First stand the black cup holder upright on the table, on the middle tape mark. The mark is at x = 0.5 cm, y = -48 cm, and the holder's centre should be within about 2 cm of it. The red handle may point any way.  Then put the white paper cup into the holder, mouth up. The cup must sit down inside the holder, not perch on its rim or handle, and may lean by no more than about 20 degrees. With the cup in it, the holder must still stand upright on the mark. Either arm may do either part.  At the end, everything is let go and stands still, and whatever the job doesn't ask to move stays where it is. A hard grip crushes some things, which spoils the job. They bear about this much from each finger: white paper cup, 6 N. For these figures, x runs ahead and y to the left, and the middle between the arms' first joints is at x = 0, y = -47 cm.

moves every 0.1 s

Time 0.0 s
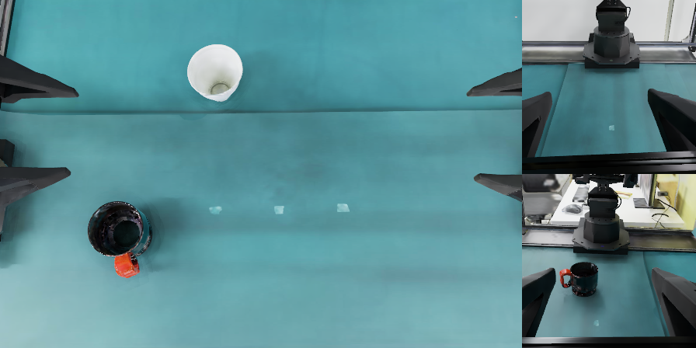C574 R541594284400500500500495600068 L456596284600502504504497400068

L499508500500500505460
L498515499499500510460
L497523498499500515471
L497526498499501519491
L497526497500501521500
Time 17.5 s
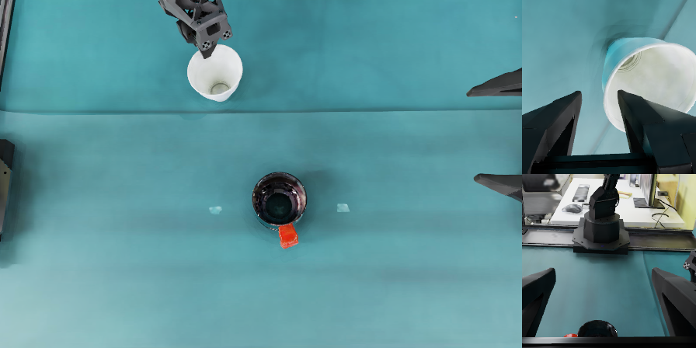C574 R541594284400500500500495600068 L476655337513596477551473418025

L499504494
L499503494
L499503494
L499502495
L500501497
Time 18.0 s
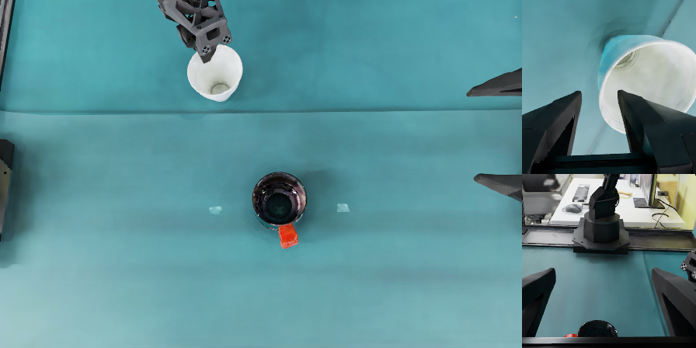C574 R541594284400500500500495600068 L475655336513596476550473418025

hold
hold
hold
L500500500500500500480
L500500500500500500480
L500500500500500500490
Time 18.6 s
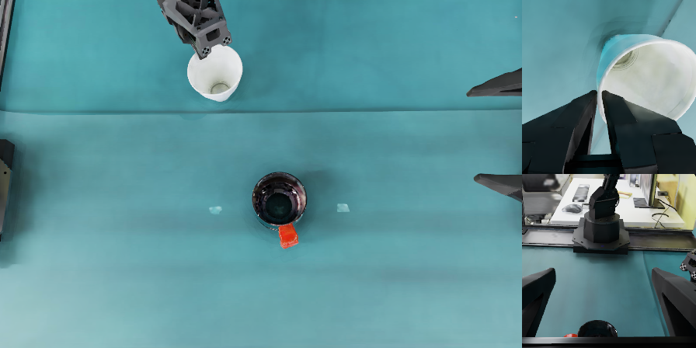C574 R541594284400500500500495600068 L475656335512596476550473418002

hold
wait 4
L500493500
L500487500
L501475499500502500500
L504461500501504499500
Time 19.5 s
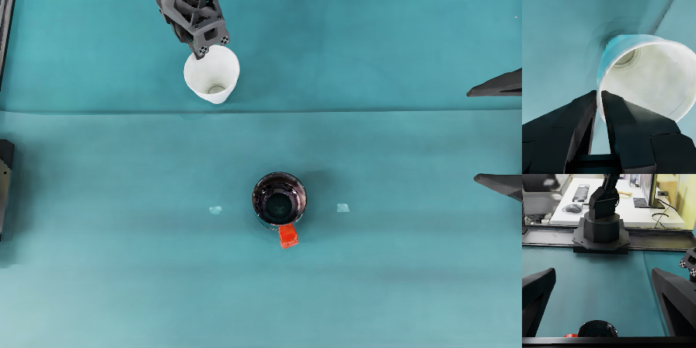C574 R541594284400500500500495600068 L475653334510596474549472417002

L510448493502508498500
L515442484502511498500
L519451476502512498500
L521461471502511498500
L521470472502510498500
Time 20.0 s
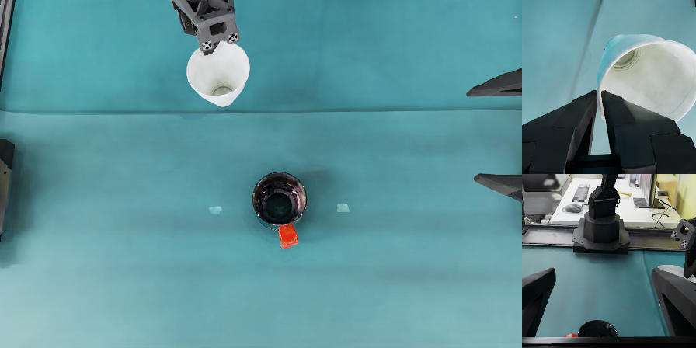C574 R541594284400500500500495600068 L481637325505596472535472411002

L522476471502509497500
L523481469502509498500
L523485468501509498500
L523490467501509499500
L523495467500509499500
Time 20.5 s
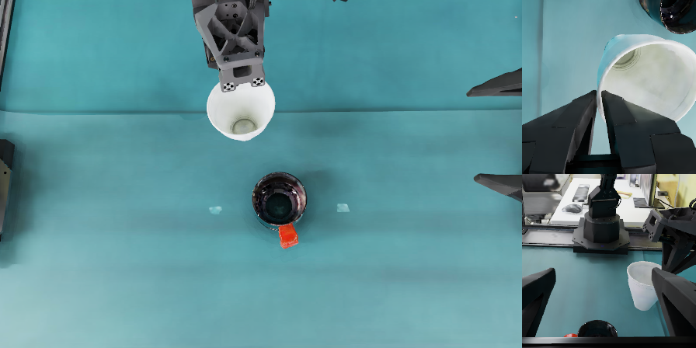C574 R541594284400500500500495600068 L490631311503596473520473406002

L523497467500509499500
L522497469500509499500
L520497473501507499500
L518496477501506499500
L515496482500505499500
